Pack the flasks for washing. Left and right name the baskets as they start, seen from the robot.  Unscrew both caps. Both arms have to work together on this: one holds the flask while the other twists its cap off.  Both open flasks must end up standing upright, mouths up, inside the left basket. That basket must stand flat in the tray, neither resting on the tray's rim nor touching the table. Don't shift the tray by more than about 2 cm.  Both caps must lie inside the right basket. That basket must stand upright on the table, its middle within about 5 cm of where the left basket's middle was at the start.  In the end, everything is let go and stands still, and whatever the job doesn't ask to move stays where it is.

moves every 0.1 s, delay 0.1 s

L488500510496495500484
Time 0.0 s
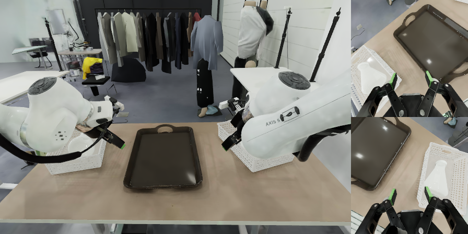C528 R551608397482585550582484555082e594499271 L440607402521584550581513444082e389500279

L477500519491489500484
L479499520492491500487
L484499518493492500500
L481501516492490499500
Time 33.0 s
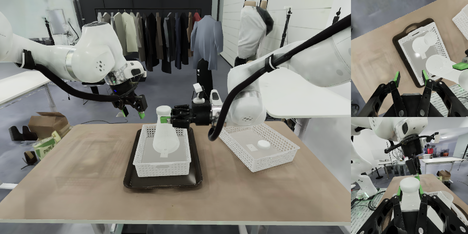C528 R485580404400500506506500600047e604512317 L458585417513596524591498458066e397502297

L503471498497513503500
L506471496497513503500
L511472495497515503500
L513475495497512502500
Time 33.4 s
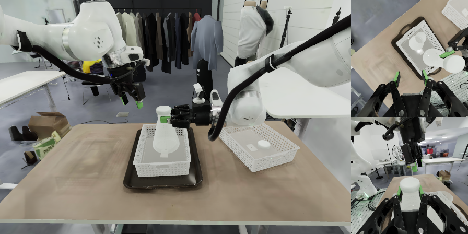C528 R485580404400500506506500600047e605512317 L460572416513597519580501440066e398502298

L517479493496513503500
L523484490496518504500
L529487488496520505500
L526492489496519505500
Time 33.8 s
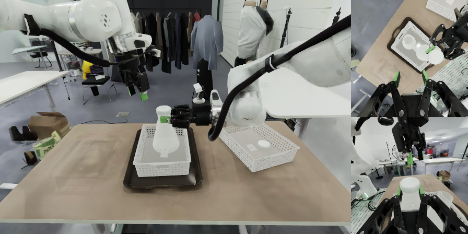C528 R485580404400500506506500600047e605512317 L468564412511599512564502423066e401504302

L524499490496519505500
L525500490496519504500
L524500490497518504500
L520500491497516504500
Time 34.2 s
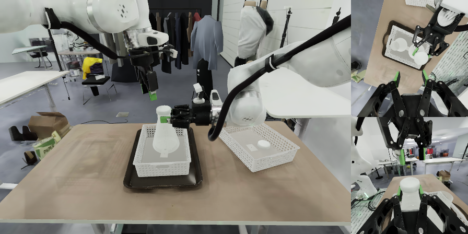C528 R485580404400500506506500600047e605512317 L478564408507600505541501409066e406506307

L514500494498512503500
L512501495498509502500
L510501495498508502500
L510501495498507502500
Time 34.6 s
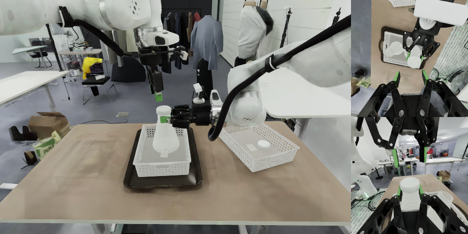C528 R485580404400500506506500600047e605512317 L483564405504600501527500404066e410508310

L508501497499506502500
L507501497499506502500
L505501497499505501500
L506501498499504501500
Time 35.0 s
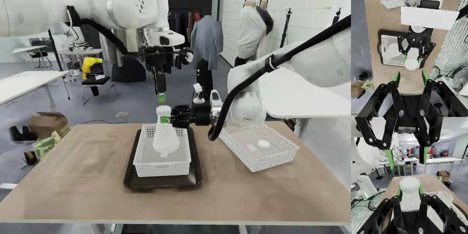C528 R485580404400500506506500600047e605512317 L486563404502600500519500402066e412509312

L505501497499505501500
L506501497499504501500
L503501498
hold
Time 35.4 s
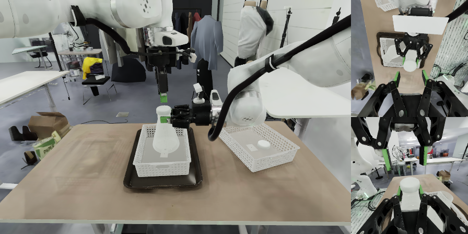C528 R485580404400500506506500600047e605512317 L488563403501600500515500401066e413510313

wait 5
L502508501
L502515501
L502521502
L501521501
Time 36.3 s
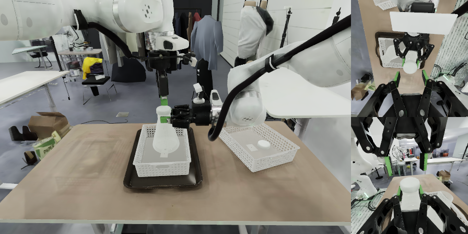C528 R485580404400500506506500600047e605512317 L488569404500600499515499401066e413510313

L500512500
L500509500
L500509500
L500510500500500500460
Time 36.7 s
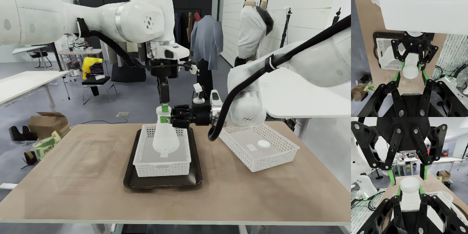C528 R485580404400500506506500600047e605512317 L488574404500600499514499401066e413510313

L500506500500500500460
L500500501500500500460
L500500500500500500460
L500500500500500500460
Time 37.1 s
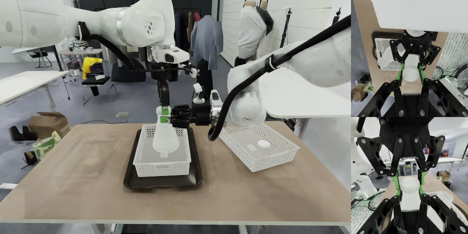C528 R485580404400500506506500600047e605512317 L488575404500600499514499401053e413510313

L500500500500500500460
L500500500500495500460
L500500500500490500490
L500500500500480500490
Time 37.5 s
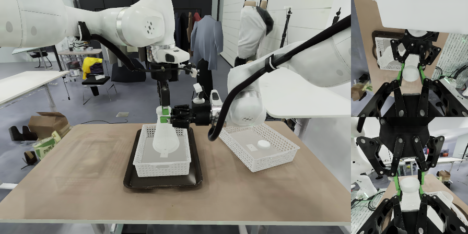C528 R485580404400500506506500600047e605512317 L488575404500600499521499402052e413510313

L500500500500474500490
L500500500500465500490
L500500500500458500490
L500500499500451500490
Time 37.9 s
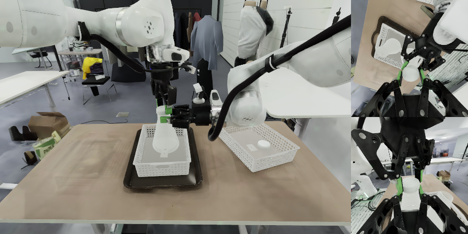C528 R485580404400500506506500600047e605512317 L488575404500600499566499425053e413510312

L500500499500447500490
L501500498500448500490
L501500498500468500490
L501500498500467500490
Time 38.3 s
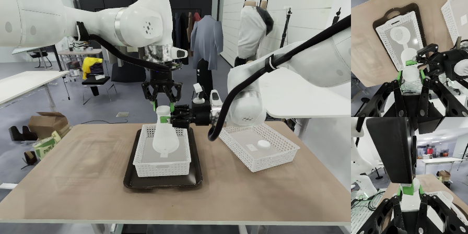C528 R485580404400500506506500600047e605512317 L488575404500600500598500482053e413510312

L501500498500452500490
L501500498500448500490
L502500498500468500490
L502502498500467500490
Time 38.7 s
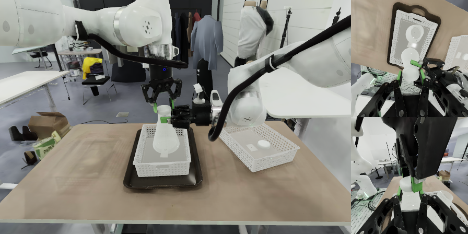C528 R485580404400500506506500600047e605512317 L488574404500600500591500542053e413509311

L502503498500452500490
R499497500 L501499498500468500490
R499497500 L502495498500491500490
L502490499
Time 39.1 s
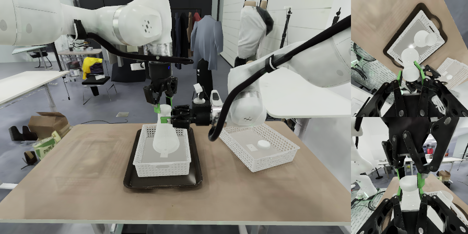C528 R485579404400500506506500600047e605512317 L488573404500600501566500575053e413509310

L503485498
R500503500 L503489498
R500503499 L502496499
R500502499 L500503501
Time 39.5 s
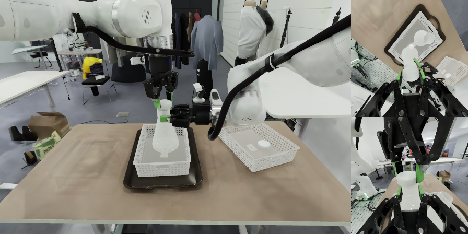C528 R485579404400500506506500600047e605512317 L489569403500600500566500575053e413509310

R501502500
R501502500
R501502500
hold
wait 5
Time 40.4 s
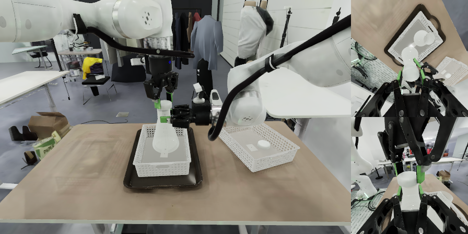C528 R485580404400500506506500600047e605513318 L489570404500600500566500575052e413509310

R500509499 L491488501
R499519499 L482476501
R499518500 L482476500
R499516501 L481482500
R500515502 L478486502500500500490
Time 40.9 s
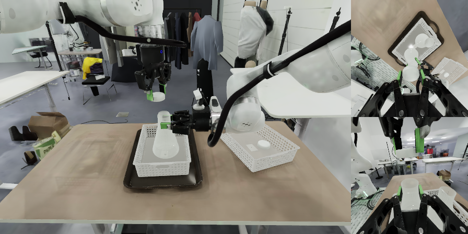C528 R485586404400500506506500600047e606516321 L483562404500600500566500576052e410508308

R499520500 L469479503
R499514501 L478483500
R500511502 L482487499499499500490
R499512501 L479488502
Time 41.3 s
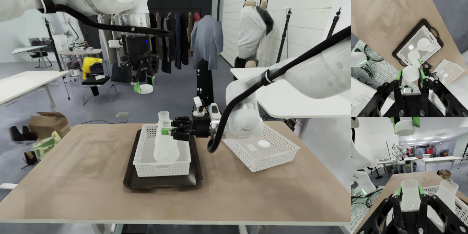C528 R485593404400500506506500600047e608519326 L473555405500600501565499576052e406506305

R499517500 L468479503
R499511501 L478483500
R500507502 L481487500
R499507501 L478487502
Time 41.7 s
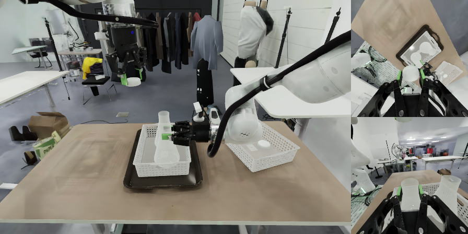C528 R485598404400500506506500600047e609522329 L463548405501600500564499576052e403504304

R499508500 L473484503500499501490
R499505501499500500525 L471487501
R500502501499500499525 L471493501
R500502500500500499525 L468494502500499500490
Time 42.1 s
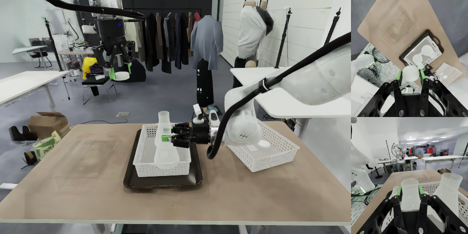C528 R485600404400500506506501600053e609523330 L451543407500600500564500577052e400504302

R503499500500500499518 L467498501
R506496500500500500509 L469504501
R507495499 L469509503500499500490
R517490497500499499500 L470507503
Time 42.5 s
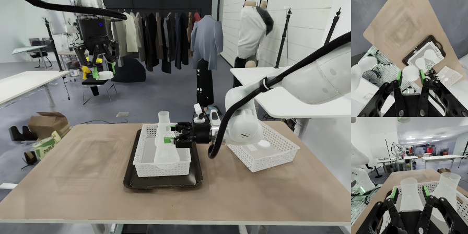C528 R486599404400500507507500600072e609521327 L437543408501600500562499579052e396502299

R527485497e498479475 L471506501
R523485497500499498500e497481477 L480505501
R522493495501498496500 L479506502500499501490
R524500495501498494500 L476507502
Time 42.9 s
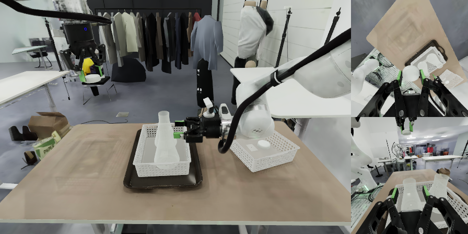C528 R495595403400503505505499600071e609516321 L428545408501600500562499579052e393501296

R538500498501498494464 L465509503
R539501495501497494464 L463508502500499500490
R531505495501497494468 L469507502
R531505496501497493477 L469508503
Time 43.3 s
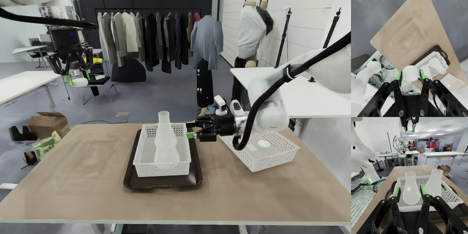C528 R510596402401512502502496600049e608511314 L414549409501600500560500580052e390501294

R534504496502497493487 L468509503
R533504496501497493500 L467508502501499500490
R533505495501497494500 L468507502
R533506495501497493500 L468508502
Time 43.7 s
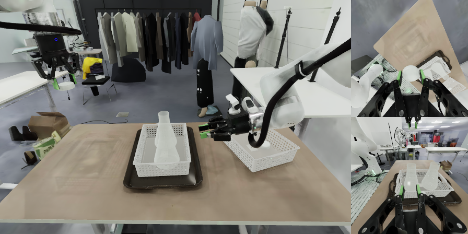C528 R523598401402522499497494600036e608509309 L401552410501600501559499581052e387501292

R532504496501497494500 L468509503500499501490
R532504496502497494500 L468508503
R533505496502497493500 L467508502
R533504497501498493500 L468508502500499501490
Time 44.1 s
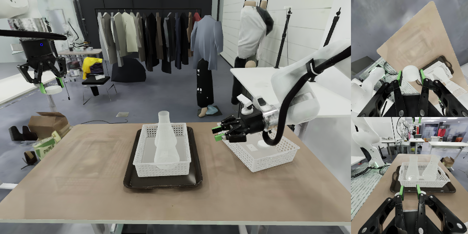C528 R537601400405531496493491599036e608507306 L387555411501600501558499582052e386501292

R532503496501497494500 L469508503
R533504496502497493500 L469508504
R533504497501497494500 L469508503
R533503496501498494500 L479505502500499500490
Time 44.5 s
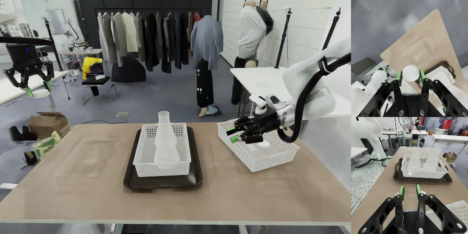C528 R551602398408540493488490599036e609506304 L374559412500600501557499582052e384501292

R533505497501497493500 L490502502
R533504497502497493500 L494501502
R532503497502497494500 L495501502
R533504496502497493500 L498500501
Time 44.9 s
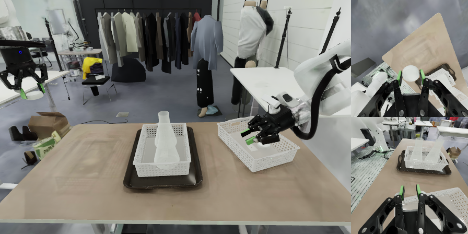C528 R564604397413548491484489598036e610506303 L370560412500600501556499583052e384501293

R533505496501498493500
R533503497501498494500
R533504497501497494500
R532504497502497494500
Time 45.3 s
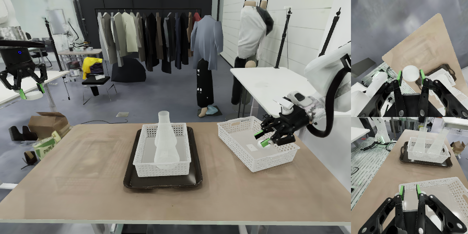C528 R578607396418557489479488597036e611506302 L370560412501600501556499583052e384501293

R532504498502497494500
R533505497501497493500
R532504497501497494500
R518501499501499497500
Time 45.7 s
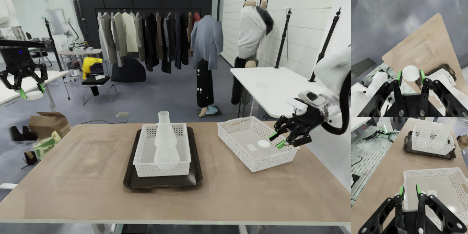C528 R592609395424564487474488596036e613506302 L371560412500600501556499583052e384501293

R513502499501499497500e498500501
R514502499501499496500
R517502499501499496500
R514501498
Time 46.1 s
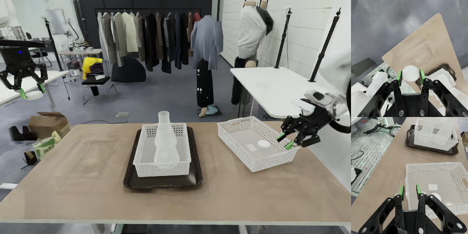C528 R598610395427567488473488595036e614507302 L371560412500600501556499583052e384501293

R511501498500499498500
R509501500
R508500500500499498500
R506500500
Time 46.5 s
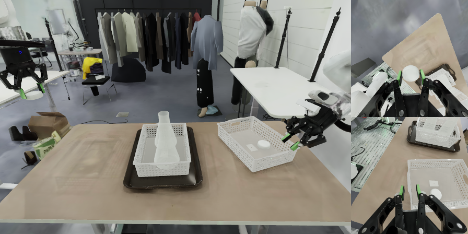C528 R602610394429569487471488595036e614507302 L371560412500600501556499583052e384501293

R506500500
R507500500500499499500
R506501499
R503499500
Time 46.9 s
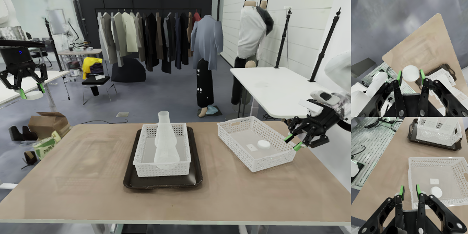C528 R604611394430570486470489595036e615507302 L371560412500600501556499583052e384501293

hold
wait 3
R498507500
R496515500501500499500
R496525501
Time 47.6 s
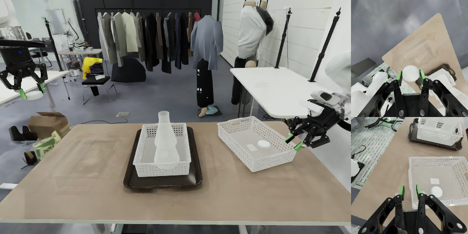C528 R604613394430570486470488595036e616508303 L370560412500600501556499583052e384501293

R497527502
R499522503
R500517503
R500509502500500500464
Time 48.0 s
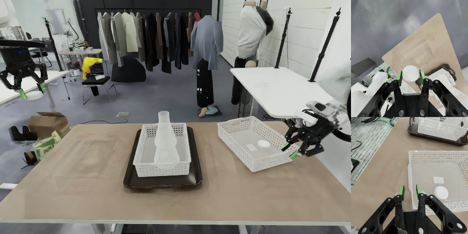C528 R603622394430570487470488595036e619510305 L370560412500600501556499583052e384501293

R499505501500500500464
R500502501500500500467
R500500501500500499477
R500500501500500499486
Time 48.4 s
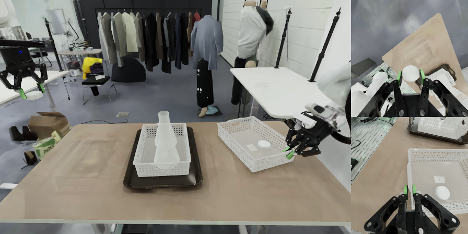C528 R603623395430570487470488595011e620510306 L370560412500600501556499583052e384501293

R500500500500501499489
R498493500500501500489
R496485500500501500489
R483470500
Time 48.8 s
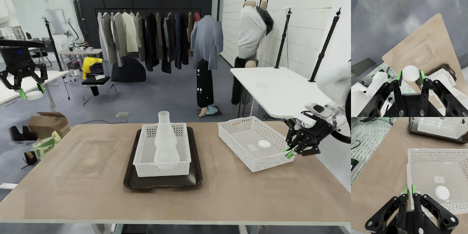C528 R602621395430571487470489595010e617509304 L370560412500600501556499583052e384501293

R471460500501502500490
R458458499
R454463498500503500490
R452465499500503500490
